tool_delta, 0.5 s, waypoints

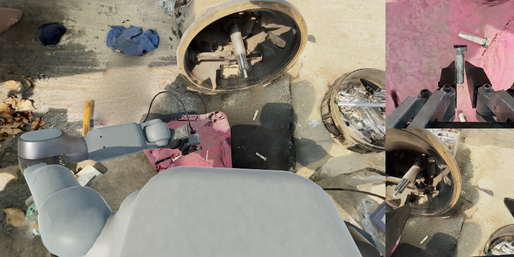R 502 651 306, -28 57 77, 94 -1 34, 101. L 15 1141 171, 48 87 -5, 19 -15 -97, 12. Camera 1187, 0 97 22, 100 0 0

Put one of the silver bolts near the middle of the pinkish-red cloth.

L509442502508481509488
